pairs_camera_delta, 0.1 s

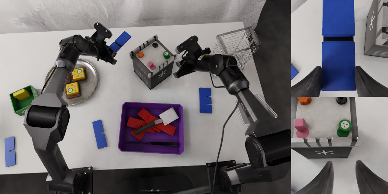R 144 -138 795, -38 -19 91, 77 -62 19, 28. L -152 -195 862, 37 -12 92, 74 64 -21, 42. Camera 906, -2 -38 -93

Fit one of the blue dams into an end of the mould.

R: position x=+17 y=+31 z=-16 rotation rx=+6.6 ry=+4.6 rz=-6.4 grip=-2 | L: position x=+38 y=+20 z=-61 rotation rx=+6.4 ry=+6.6 rz=+9.2 grip=-41
